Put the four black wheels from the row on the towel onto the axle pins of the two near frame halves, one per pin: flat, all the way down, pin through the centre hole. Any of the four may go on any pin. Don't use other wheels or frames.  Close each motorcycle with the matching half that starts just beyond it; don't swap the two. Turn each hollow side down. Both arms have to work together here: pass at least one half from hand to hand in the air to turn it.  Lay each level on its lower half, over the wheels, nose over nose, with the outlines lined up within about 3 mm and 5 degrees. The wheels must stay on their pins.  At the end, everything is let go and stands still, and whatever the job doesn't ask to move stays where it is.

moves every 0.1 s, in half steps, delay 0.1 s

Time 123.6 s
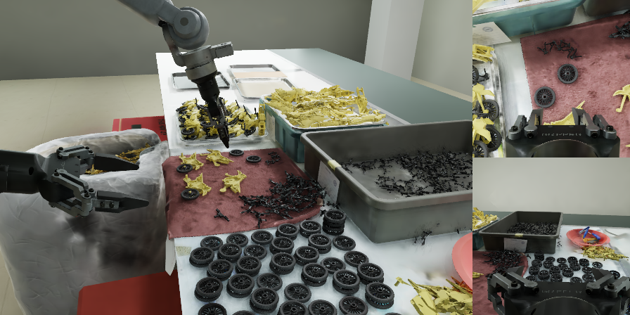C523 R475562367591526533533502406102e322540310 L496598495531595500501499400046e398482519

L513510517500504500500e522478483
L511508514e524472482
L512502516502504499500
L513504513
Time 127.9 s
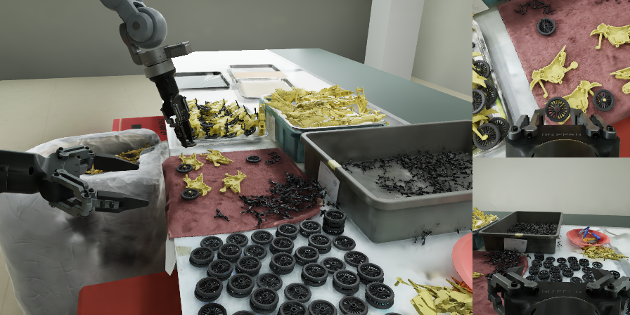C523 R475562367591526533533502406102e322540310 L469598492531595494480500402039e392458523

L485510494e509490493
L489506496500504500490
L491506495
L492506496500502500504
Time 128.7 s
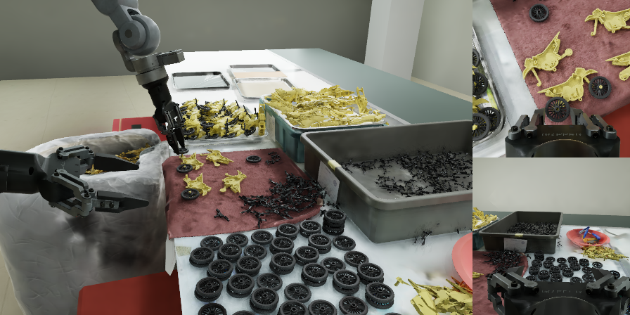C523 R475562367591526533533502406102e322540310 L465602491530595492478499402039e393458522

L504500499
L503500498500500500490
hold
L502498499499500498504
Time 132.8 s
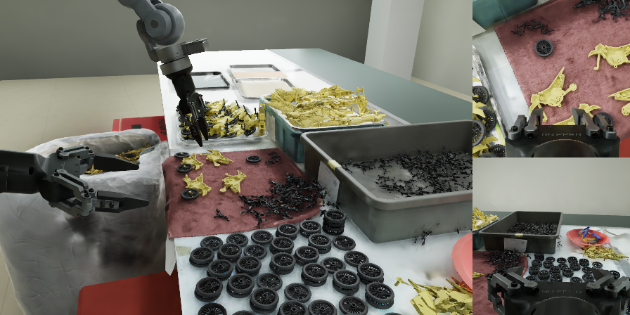C523 R475562367591526533533502406102e322540310 L481596490530595493477500403046e401457515

L579502497
L552500505e536504465
L551502506e535506463
L558504506
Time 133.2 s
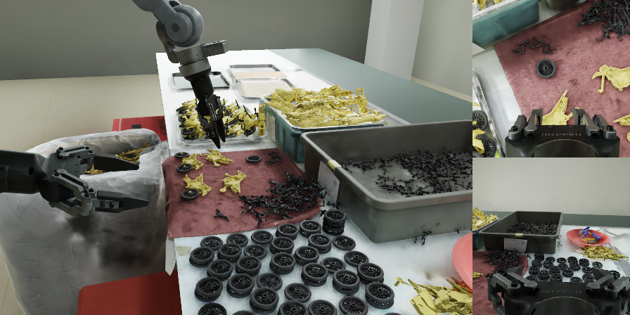C523 R475562367591526533533502406102e322540310 L493596488530595492477499403046e409460509

L568502506
L553500507
L542506505
L532512503e526514465
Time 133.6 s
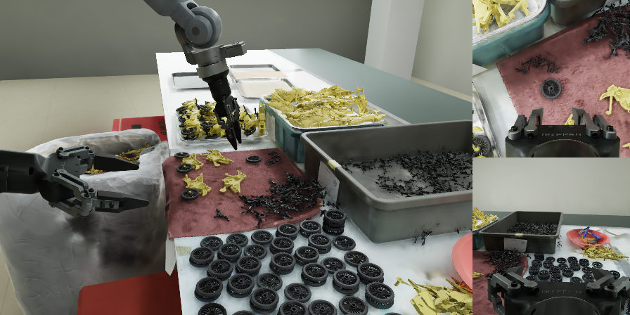C523 R475562367591526533533502406102e322540310 L503597489530595493477500403046e415464502

L527514502e525512463
L522510508
L517510509
L514508505
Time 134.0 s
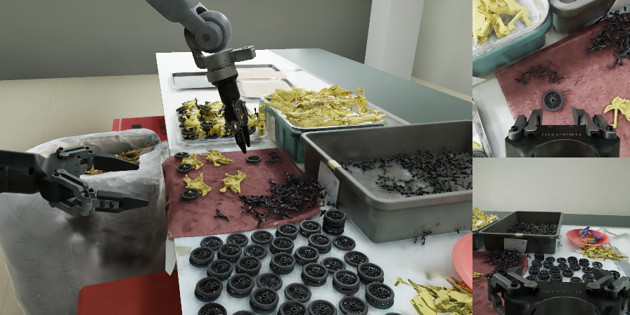C523 R475562367591526533533502406102e322540310 L508600488531595493477500403046e419467496

L512508503
L512508503e513506477
L514508502e513506475
L509504505
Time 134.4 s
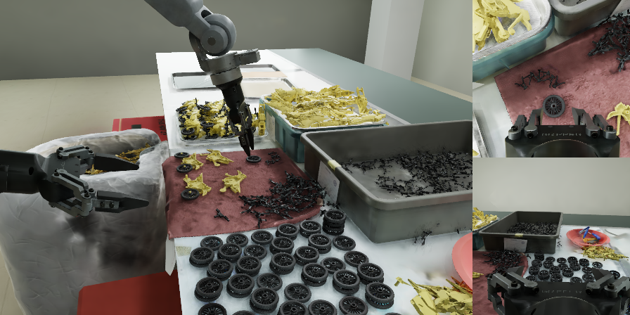C523 R475562367591526533533502406102e322540310 L511601488530595492478499403046e421469493

L503502508
L498502504
L497502502
hold
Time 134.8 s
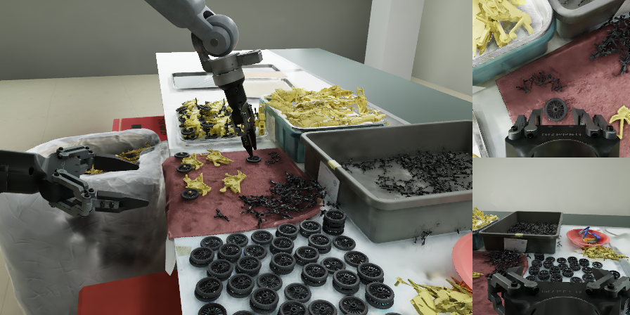C523 R475562367591526533533502406102e322540310 L512601488531595493478500403046e422470492

hold
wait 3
L500512500
L501524502
L501528502
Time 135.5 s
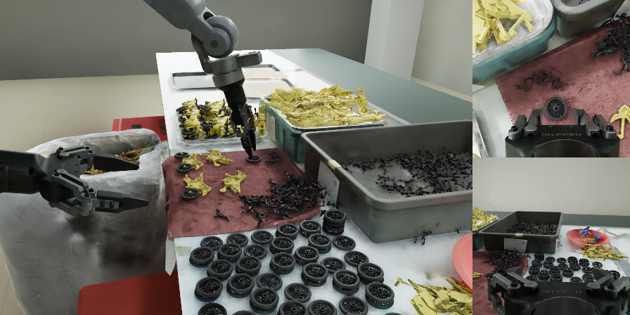C523 R475562367591526533533502406102e322540310 L512603488530595493478500403046e422471491

L504520502
L504510502
L504504502
L504500502499500498486
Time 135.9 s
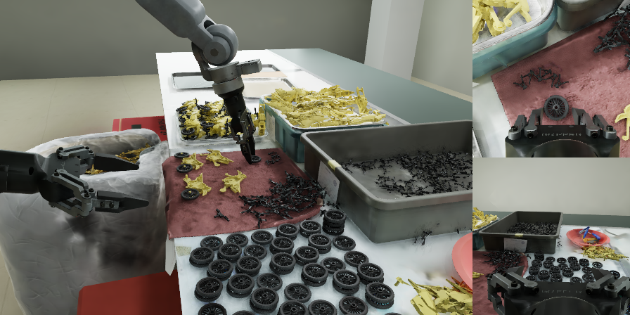C523 R475562367591526533533502406102e322540310 L512607489530595493478500402046e422474491

L503500500499500498486
L501500502500500500490
L501500502500500500493
L501500502500500500493
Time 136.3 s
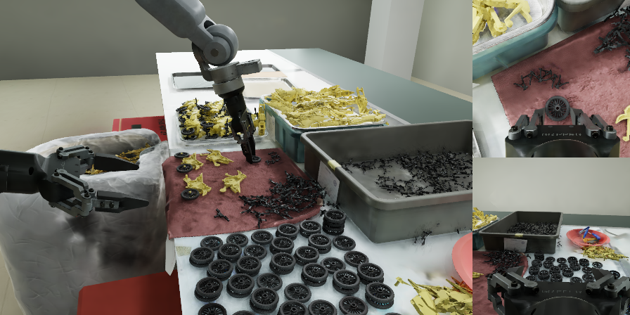C523 R475562367591526533533502406102e322540310 L512607489530595493478499402039e422474491

L502500499500500500493
L494462492500504500490
L485424487500506500490
L468436474500514500490
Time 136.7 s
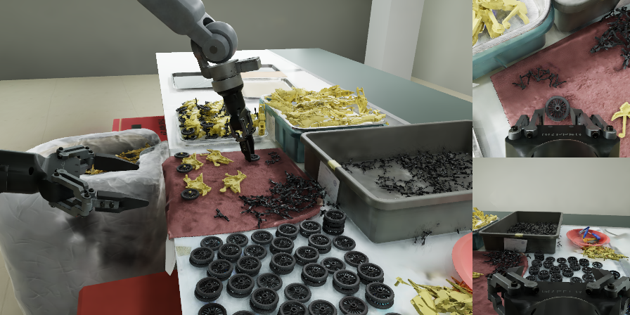C523 R475562367591526533533502406102e322540310 L511603488530595492476499403039e422471492

L444476460500524500490
L433504456500524503490
L439500457500522503490
L440498455498524501490
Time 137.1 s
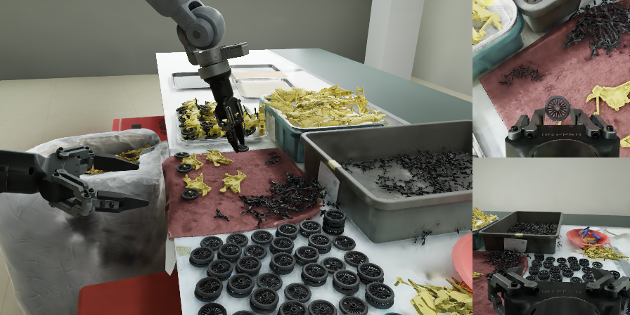C523 R475562367591526533533502406102e322540310 L503597481530595488462500407039e418459495

L443500458498522501490
L438502459500522503490
L439500457501524502490
L444500460500522500490
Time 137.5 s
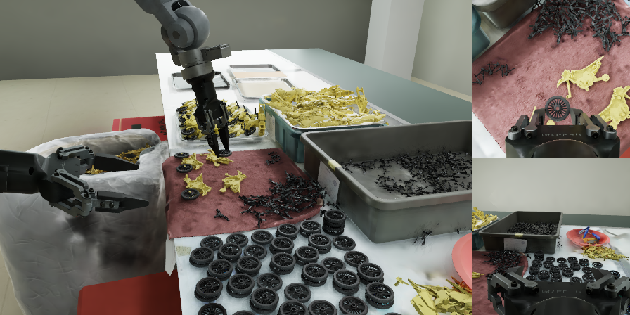C523 R475562367591526533533502406102e322540310 L492596473527595483447500415039e417454496

L441502460498522501490
L442500461500522503490
L447500465501520502490
L467500477500512500490e492494509
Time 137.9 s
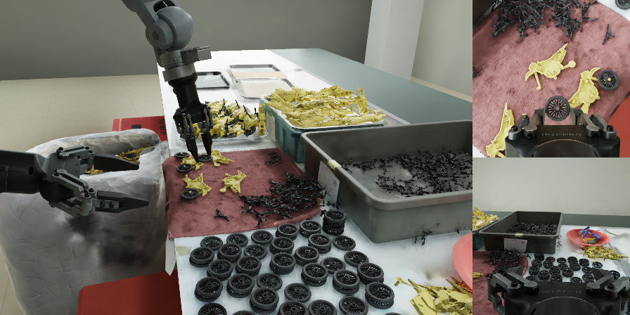C523 R475562367591526533533502406102e322540310 L481596465524595479435500424039e415450496

L474508482500510500490e494504512
L478512484500508500490
L478516482498508501490
L483514485498506501490
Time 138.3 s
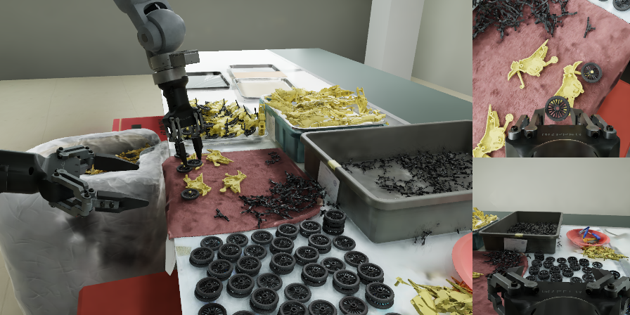C523 R475562367591526533533502406102e322540310 L476598461522595478429500429039e414449497

L487510490500506500490
L485508491
L487508493500504500490
L489508496
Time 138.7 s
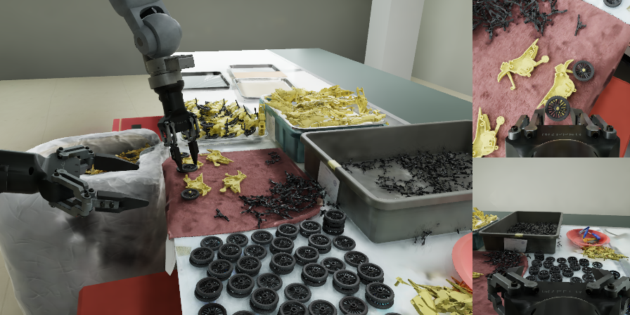C523 R475562367591526533533502406102e322540310 L474600459522595477427500432039e415450497

L494510499
L497512500
L498510501
L502504503
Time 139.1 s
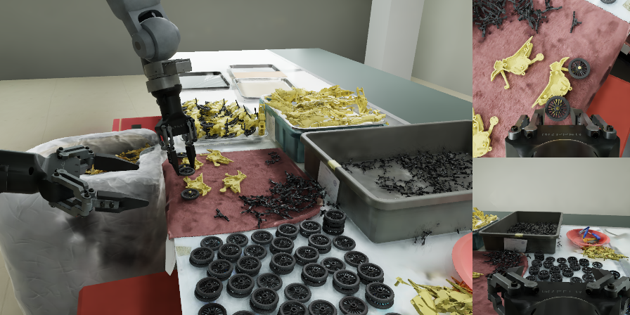C523 R475562367591526533533502406102e322540310 L472602458521595476426499433039e415451497

L502500503
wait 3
L500502503
L498504504
L497508502
L498512501
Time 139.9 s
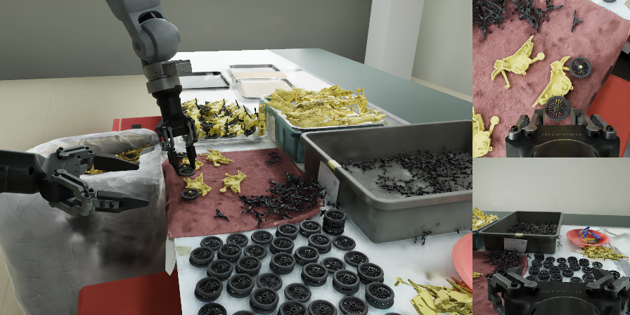C523 R475562367591526533533502406102e322540310 L472602458521595476426500433039e416452497

L498510501
hold
hold
hold
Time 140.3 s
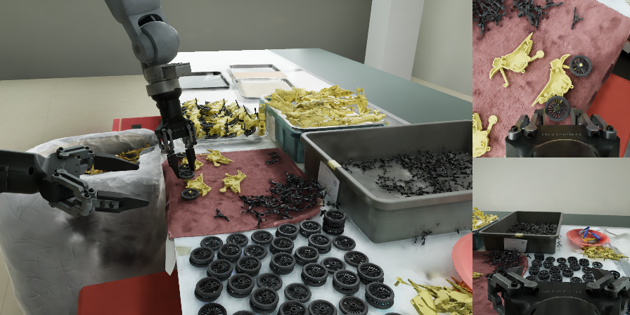C523 R475562367591526533533502406102e322540310 L472604458521595476426499433039e416453497

L500504500
L501508502
L500510500
L500508500
L500504500500502500514
L502500499500502500507
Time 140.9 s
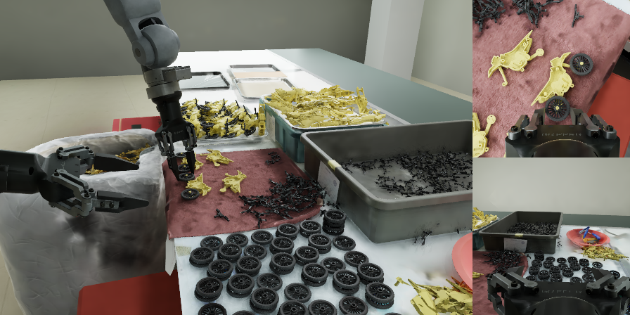C523 R475562367591526533533502406102e322540310 L472605459521595476426500433040e416454497

hold
hold
hold
hold
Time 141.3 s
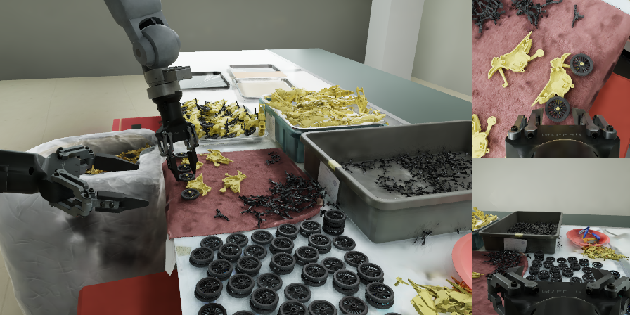C523 R475562367591526533533502406102e322540310 L472605459521595476426500433046e416453496

L506462501503504500500
L510426500503510500500
L528434496504524499500
L528470496508532501500e508488481
L533492500511534501500e517510477
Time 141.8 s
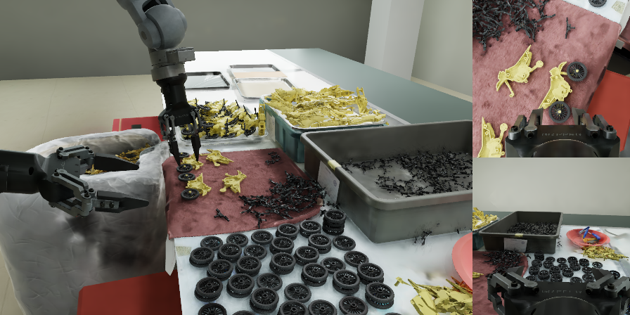C523 R475562367591526533533502406102e322540310 L474595458517596477418501443046e416447494

L539496498508534501500
L540500497508534501500
L543502500509534498500
L540502502510534500500e517528479
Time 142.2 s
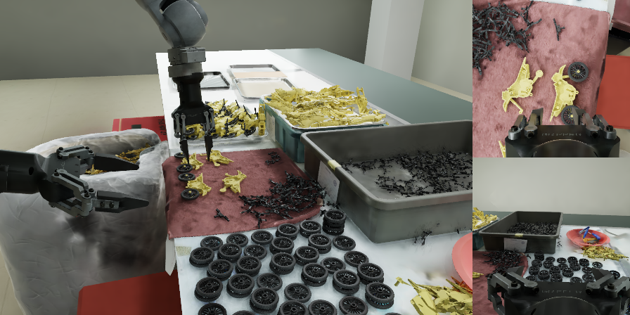C523 R475562367591526533533502406102e322540310 L481595457510597479406502466046e420450488

L537502502508532501500e515532486
L542500495507532499500
L542502495507534499500
L539502498508534501500e516534478
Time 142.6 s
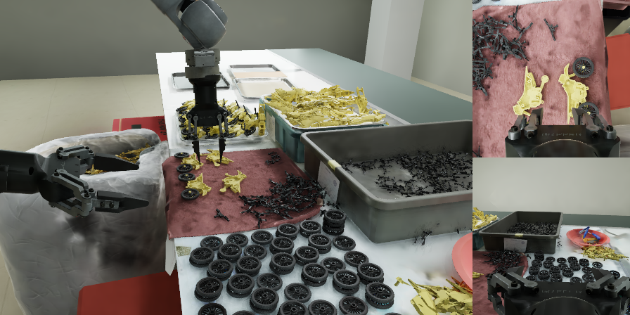C523 R475562367591526533533502406102e322540310 L487596457504599484400503490046e424455483

L539502505510534500500e513540485
L529498495504518499500
L524500494504516499500
L520502497506520501500
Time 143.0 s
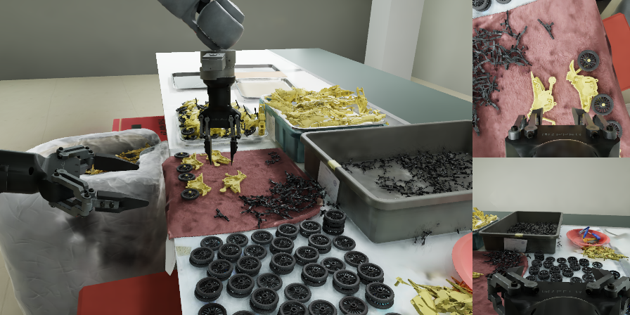C523 R475562367591526533533502406102e322540310 L493596457501599489401502510046e426461478

L523502497506520501500e505530496
L517500502502512499500e498526514
L515500496499508498500
L514500499503512500500
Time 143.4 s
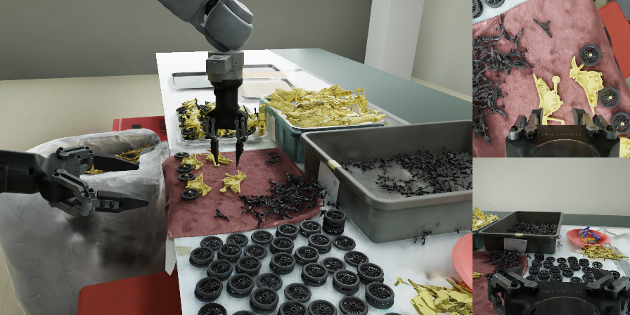C523 R475562367591526533533502406102e322540310 L496597457499600492402501522046e427465477

L516500495504516502500
L517502499504516499500e503528498
L515502503504512499500e499526508
L506500495
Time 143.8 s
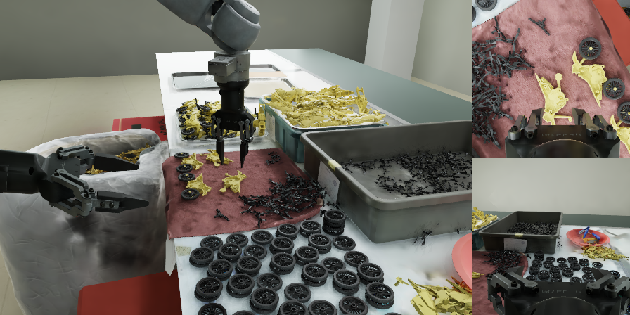C523 R475562367591526533533502406102e322540310 L499597457498600495406499533046e428469475

L505498496
hold
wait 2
L499522498
L500544500
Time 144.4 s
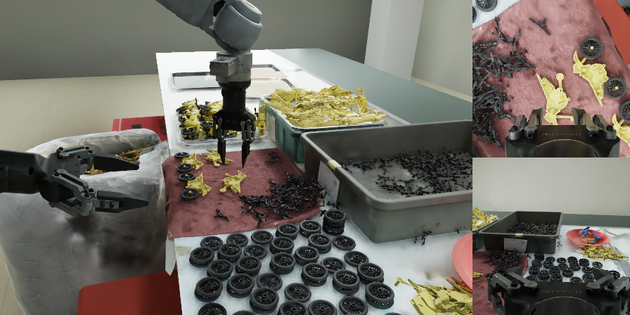C523 R475562367591526533533502406102e322540310 L500597457498600495406500533046e428471475

L497544500
Re510494477 L501528502e496534511
Re510492474 L505516504e494526515
L500514497
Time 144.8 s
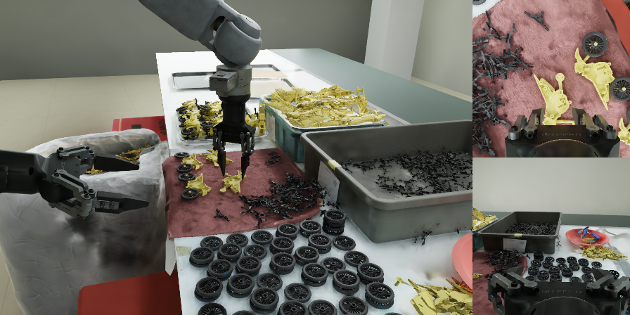C523 R475562366591526532533502406102e323540308 L499605457498600496406499534046e428477475

L500508500
L501504502
L503502500499500498484
Re506496485 L503502500499500498484e496508508
